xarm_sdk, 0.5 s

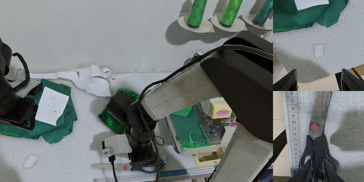R 182 -74 63, 0 0 -100, 100 7 0, 15. L 263 237 163, 9 -4 -100, -37 -93 0, 54. Camera -81 28 656, 66 -18 -73, -15 -98 10
right.set_servo_cartesian([181.8, -73.5, 63.3, 180.0, 0.1, 93.8])
right.set_gripper_position(126)
left.set_servo_cartesian([263.4, 236.9, 163.4, 179.8, -5.4, -22.0])
left.set_gripper_position(471)

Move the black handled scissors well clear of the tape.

right.set_servo_cartesian([181.4, -73.6, 60.9, 179.9, 0.1, 93.7])
right.set_gripper_position(459)
left.set_servo_cartesian([263.4, 237.0, 163.4, 179.8, -5.4, -22.0])
left.set_gripper_position(479)
